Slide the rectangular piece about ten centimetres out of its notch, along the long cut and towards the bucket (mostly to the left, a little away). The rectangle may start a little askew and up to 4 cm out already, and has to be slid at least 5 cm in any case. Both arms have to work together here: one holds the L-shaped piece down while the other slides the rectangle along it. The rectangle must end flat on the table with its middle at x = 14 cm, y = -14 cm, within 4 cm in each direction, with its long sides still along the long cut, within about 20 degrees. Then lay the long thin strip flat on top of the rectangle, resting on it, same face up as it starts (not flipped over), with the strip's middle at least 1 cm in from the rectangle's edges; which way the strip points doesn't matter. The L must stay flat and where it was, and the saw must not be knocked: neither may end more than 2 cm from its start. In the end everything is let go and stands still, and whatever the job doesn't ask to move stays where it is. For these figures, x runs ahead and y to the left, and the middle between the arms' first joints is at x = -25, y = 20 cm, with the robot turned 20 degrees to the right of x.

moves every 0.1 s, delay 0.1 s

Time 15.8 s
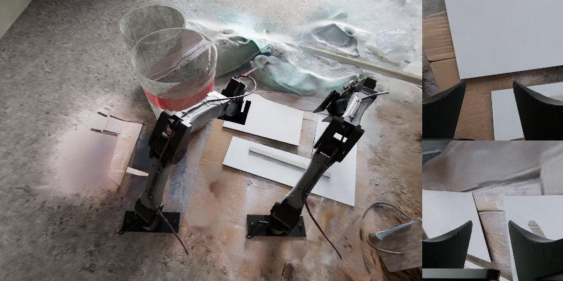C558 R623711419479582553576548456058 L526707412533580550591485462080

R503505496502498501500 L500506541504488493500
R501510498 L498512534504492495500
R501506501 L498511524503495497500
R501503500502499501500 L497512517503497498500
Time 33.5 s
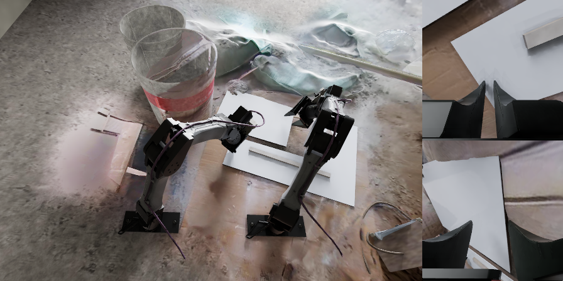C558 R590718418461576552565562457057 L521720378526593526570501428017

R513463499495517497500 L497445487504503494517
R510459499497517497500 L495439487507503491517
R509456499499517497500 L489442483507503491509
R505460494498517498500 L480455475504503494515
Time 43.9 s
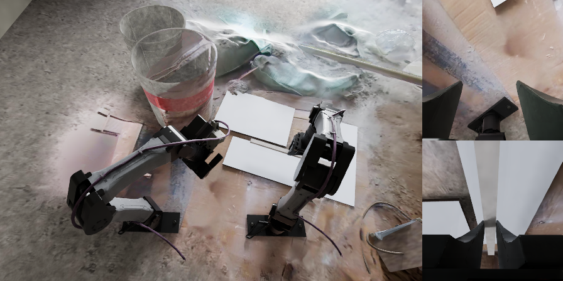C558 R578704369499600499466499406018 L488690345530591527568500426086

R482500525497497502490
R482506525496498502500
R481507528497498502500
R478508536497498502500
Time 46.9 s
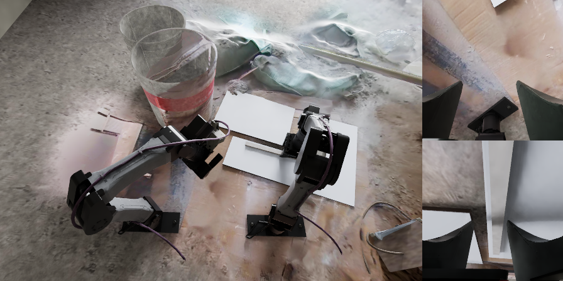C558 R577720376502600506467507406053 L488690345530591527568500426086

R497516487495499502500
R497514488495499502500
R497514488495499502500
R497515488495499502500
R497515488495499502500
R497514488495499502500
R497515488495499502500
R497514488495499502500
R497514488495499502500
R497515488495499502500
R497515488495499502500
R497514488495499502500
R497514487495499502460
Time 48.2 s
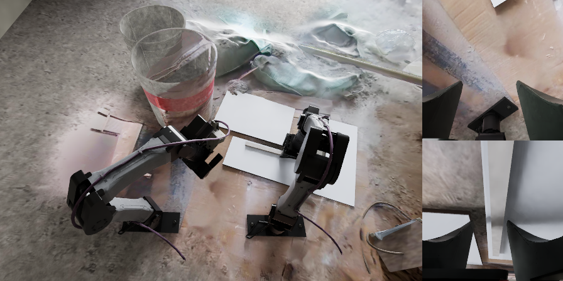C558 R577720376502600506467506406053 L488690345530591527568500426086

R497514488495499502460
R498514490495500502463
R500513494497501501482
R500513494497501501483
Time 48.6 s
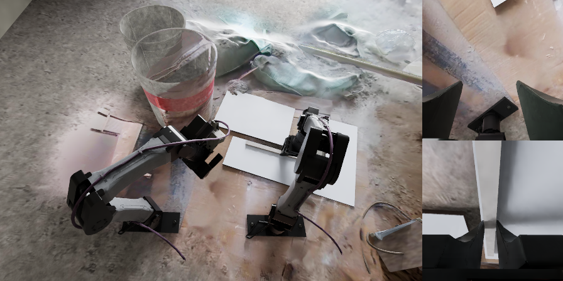C558 R576721375501600504469504405018 L488690345530591527568500426086

R500513494497501501483
R500513494497501501490
R500513494497500501490
R500513494497500501490
R500513494497501501490
R500513494497501501490
R500513494497501501490
R500513494497500501490
R500513494497500501490
R499513494497500501490
R500513494497501501490
R500513494497501501490
R500513494497500501490
R500513494497500501490
R500503494497500501490
R500493494497501501490
R500471496497499501490
R500450499497498501490
R497450521502497499490
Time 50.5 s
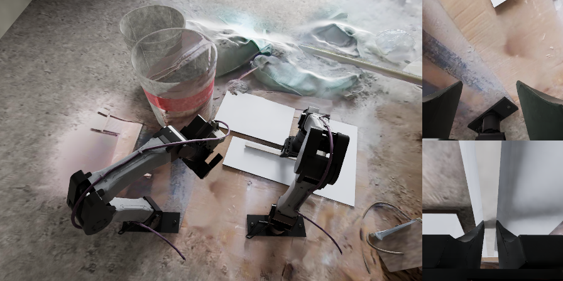C558 R575715371498600496469496405018 L488690345530591527568500426086

R491461536505495498490
R483474537503495499490
R477491535499496501490
R476501535497497502490
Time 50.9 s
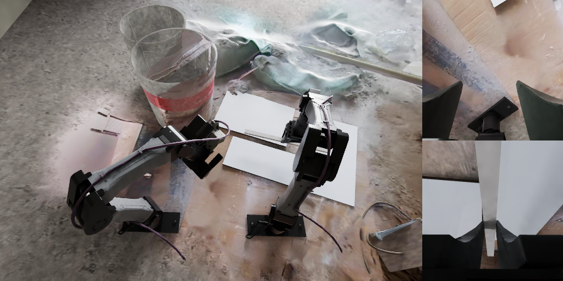C558 R572704384501600502474502404018 L488690345530591527568500426086

R476503537497498502490
R483501525
R482500526499499501490
R480500529499498501490
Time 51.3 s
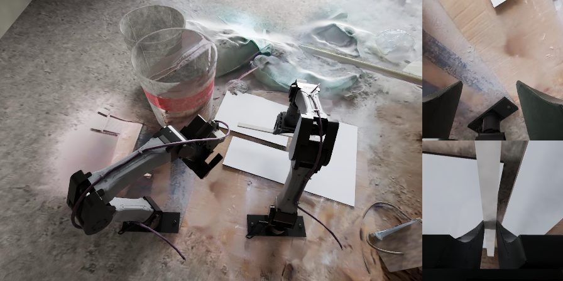C558 R567706393500600500476500403018 L488690345530591527568500426086

R476502537499497501490
R480503524498498502490
R481504524498498502490
R480503528498498502490
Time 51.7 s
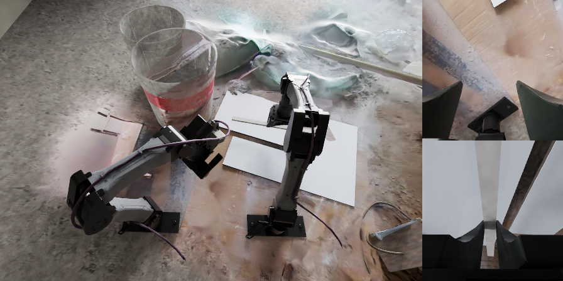C558 R561707403500600499478499402018 L488690345530591527568500426086

R476505536499497501490
R475516530498497502490
R479522523498498502490
R486519512497499502490
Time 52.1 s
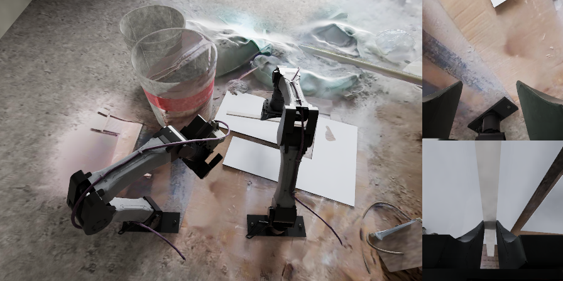C558 R556711414500600499482499402018 L488690345530591527568500426086

R490519506
R492517502
R492519500
R492518495497500502490
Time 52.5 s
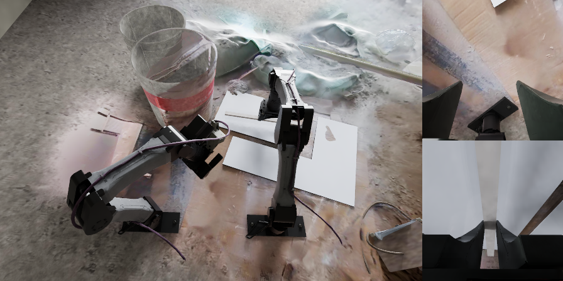C558 R555715417500600500481500402018 L488690345530591527568500426086

R492518492496499502490
R492517493496499502490
R492517493496499502490
R492514493496499502490
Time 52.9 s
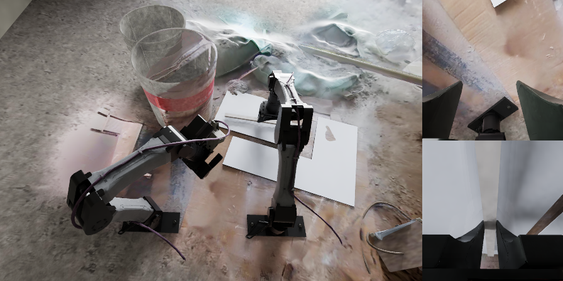C558 R555718417500600500481500402018 L488690345530591527568500426086

R492516493496499502490
R492517493496499502490
R492518492496499502490
R492518492496499502490
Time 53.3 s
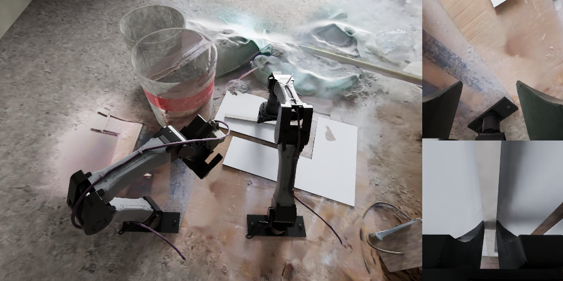C558 R555720417500600501481501402018 L488690345530591527568500426086

R492515492496499502490
R492513491495499502490
R492513491495499502490
R492513492495499502490
R492513491495499502490
R492513492495499502490
R492513492495499502490
R492513492496499502490
R492513492495499502490
R492513491495499502490
R492513492496499502490
R492513492495499502490
R492513491495499502490
R492507492495499502507
R492501492495499502500
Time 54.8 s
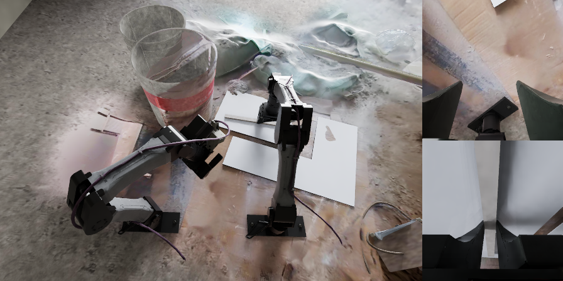C558 R555721417500600501481501402018 L488690345530591527568500426086

R492499493496499502517
R492498495497499501516
R493489500499499501517
R494479501499499501507
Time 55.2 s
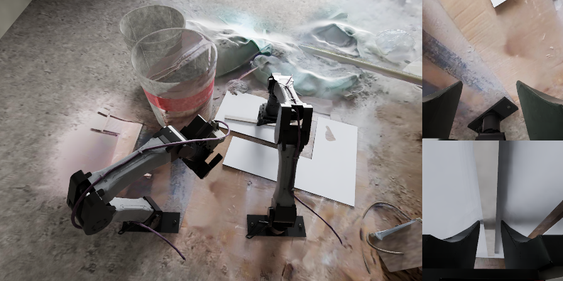C558 R555720416500600499481499402034 L488690345530591527568500426086

R497461497499499501516
R498449490499499501513
R499448475500499501515
R500447464502499501509
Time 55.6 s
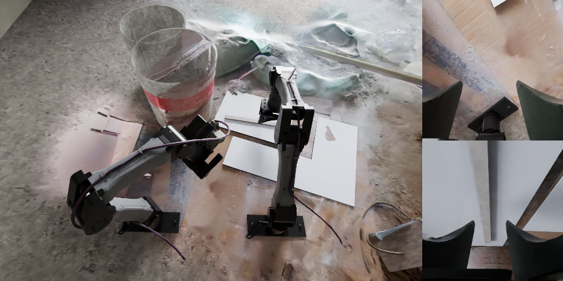C558 R555709413500600495481495402052 L488690345530591527568500426086

R499445450503498501512
R499447443502498501508
R501461451500499501508
R501474460
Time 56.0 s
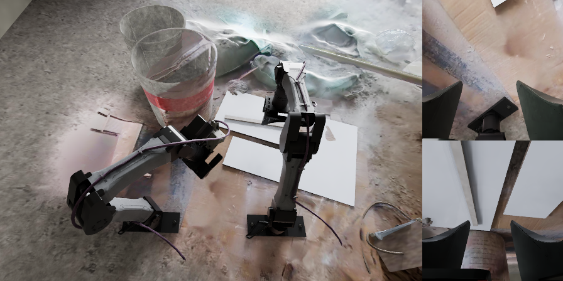C558 R554690398500600500481500402067 L488690345530591527568500426086

R501490475497499502500
R500498483496498502500
R500500489497498502500
R499500490497499502500
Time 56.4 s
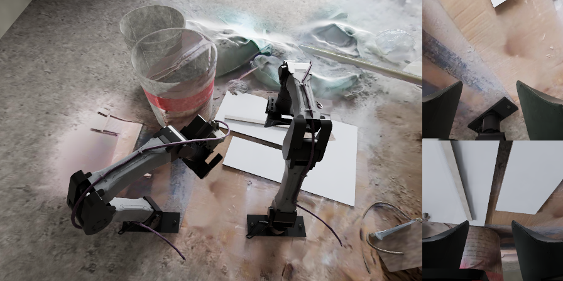C558 R555687395500600500481500402069 L488690345530591527568500426086

R499500490497499501500
R499499490497499502500
R499499490497499502500
R499499490497499502500
R499499490497499501500
R499499490497499501500
R499499493
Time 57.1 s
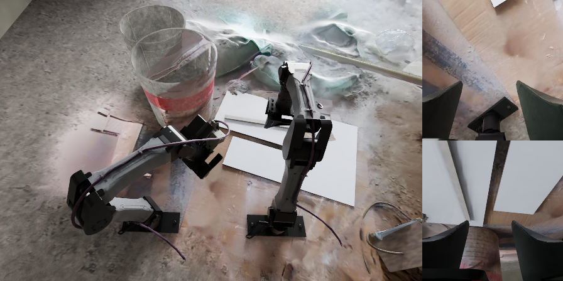C558 R555687394500600499481499402069 L488690345530591527568500426086

R499499494
R499499494
R499499495
R499499496
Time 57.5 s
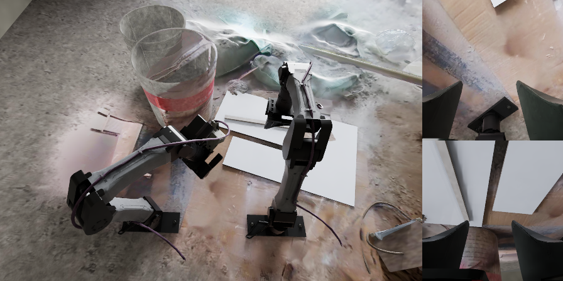C558 R555687393500600498482498402069 L488690345530591527568500426086

R499498496
R499498497
R499498497
R499498497
R499498497
R499497497
R499498497
R499498498
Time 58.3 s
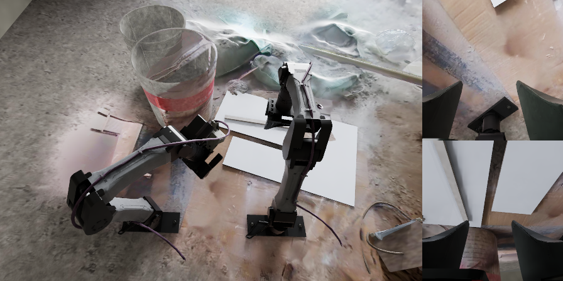C558 R555687392500600497482497402069 L488690345530591527568500426086

R500498498
R500498498
R499498498
R499498499
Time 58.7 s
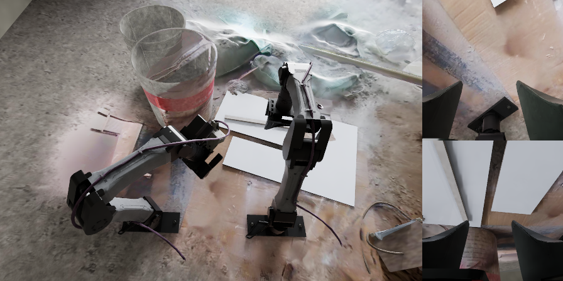C558 R555687392500600497482497402069 L488690345530591527568500426086

R499499499
hold
hold
hold
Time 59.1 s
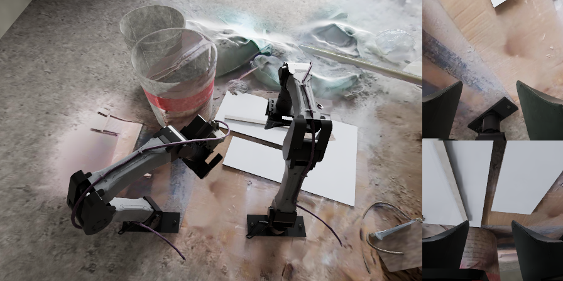C558 R555687392500600497482497402069 L488690345530591527568500426086

hold
hold
hold
hold
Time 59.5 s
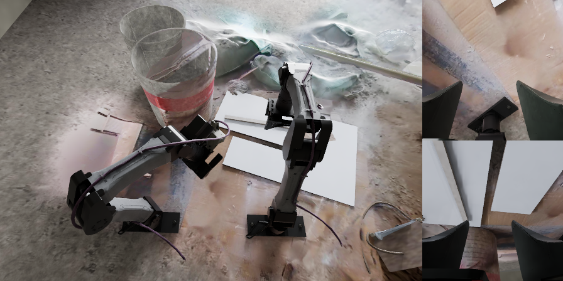C558 R555687392500600497482497402069 L488690345530591527568500426086

done
